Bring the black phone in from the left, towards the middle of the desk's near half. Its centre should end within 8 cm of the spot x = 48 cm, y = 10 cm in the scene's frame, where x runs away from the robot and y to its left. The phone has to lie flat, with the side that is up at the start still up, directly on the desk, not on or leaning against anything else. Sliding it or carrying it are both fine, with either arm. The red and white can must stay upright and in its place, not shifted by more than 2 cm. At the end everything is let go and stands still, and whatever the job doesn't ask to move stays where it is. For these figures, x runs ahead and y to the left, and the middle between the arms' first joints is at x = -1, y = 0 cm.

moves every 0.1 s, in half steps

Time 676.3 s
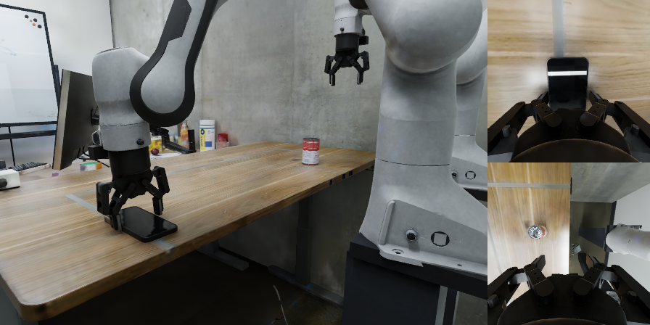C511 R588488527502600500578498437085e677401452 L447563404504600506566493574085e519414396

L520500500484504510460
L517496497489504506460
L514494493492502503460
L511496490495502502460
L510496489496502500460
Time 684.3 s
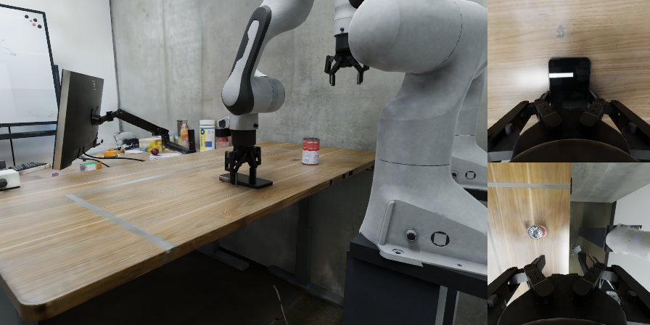C511 R588488527502600500578498437085e677401452 L501563486500600500567500574077e546413426

L503496499500500500514
L503496499500500500509
L504496497500500500509
L504498497
L503502495
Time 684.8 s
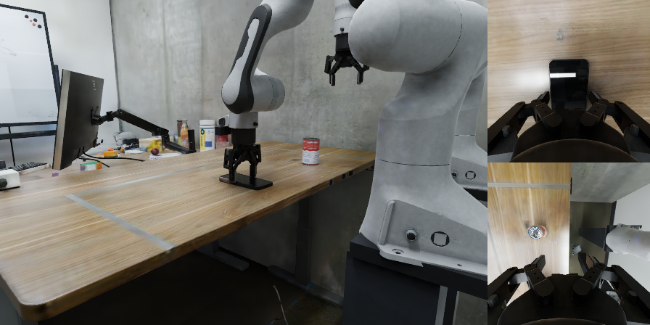C511 R588488527502600500578498437085e677401452 L501562486500600501567499574085e546413426

L504506491
L504506491
L503506493
L502504496
hold
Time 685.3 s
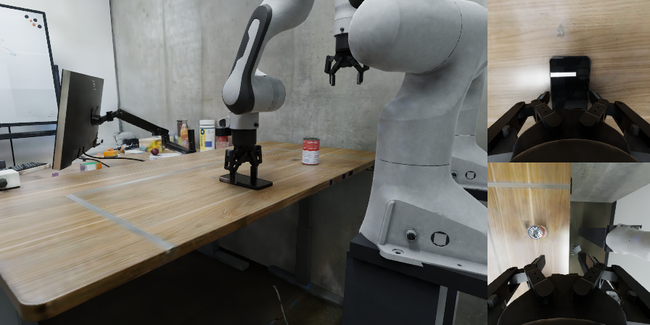C511 R588488527502600500578498437085e677401452 L501562485500600500567499574085e546413425

hold
L499488502
L499476502
L499448502
L500424500
L500398496
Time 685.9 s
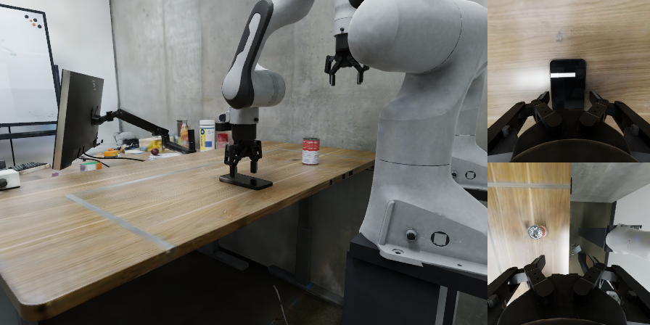C511 R588488527502600500578498437085e677401452 L501557487501600502568498574085e548410423

L500380491
L500382487
L501390483
L502426481
L502460481495498502500
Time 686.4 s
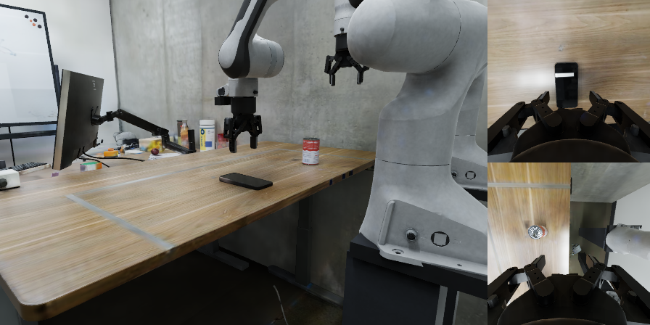C511 R588488527502600500578498437085e677401452 L501538488501600503568497573085e552403412

L502486481495498502500
L500500482493498501500
L498502486492498503500
L496500489494498504500
L494498493495498502500
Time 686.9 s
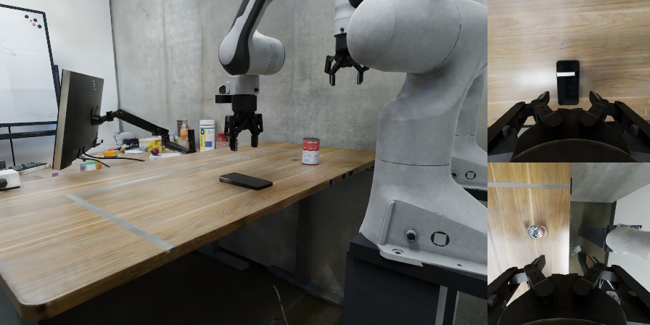C511 R588488527502600500578498437085e677401452 L502538486501600501568499573085e553402410

L497498496
L497498496
L497496501
L498496504
L498496504
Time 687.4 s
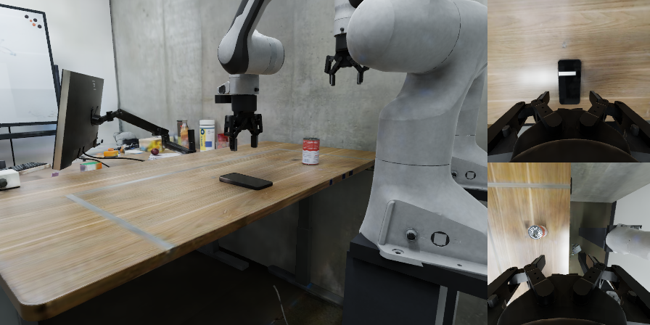C511 R588488527502600500578498437085e677401452 L501538485501600500568500574085e553402410

L498498504
hold
hold
hold
hold
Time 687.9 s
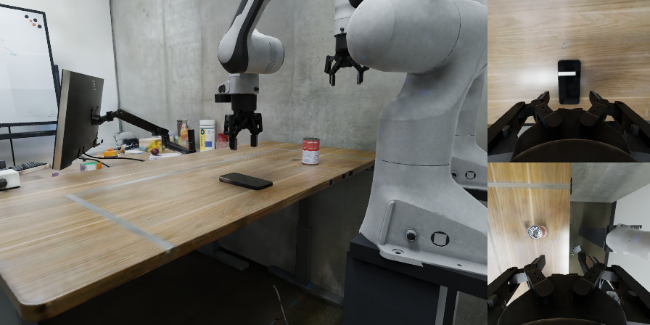C511 R588488527502600500578498437085e677401452 L501537485501600500568500574085e553402410

hold
hold
hold
hold
hold
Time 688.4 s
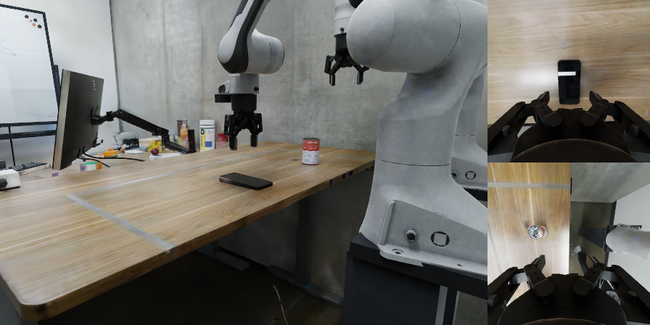C511 R588488527502600500578498437085e677401452 L501537485501600500568500574085e553402410

hold
hold
hold
hold
hold
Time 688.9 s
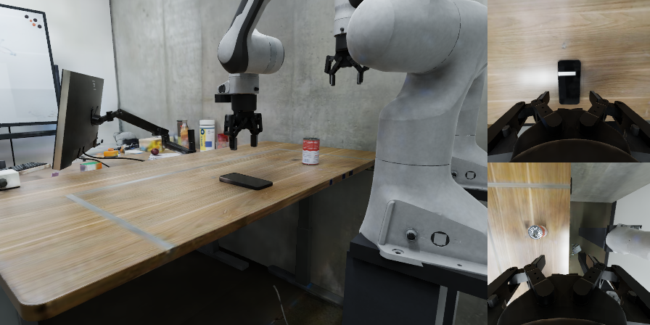C511 R588488527502600500578498437085e677401452 L501537485501600500568500574085e553402410

done
